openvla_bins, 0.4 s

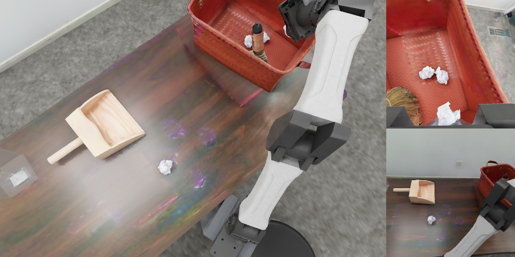R 273 -266 671, -18 -37 91, 80 -59 -8, 26. Camera 757, 0 -25 -97

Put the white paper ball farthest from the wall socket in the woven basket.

127 123 165 120 136 116 70
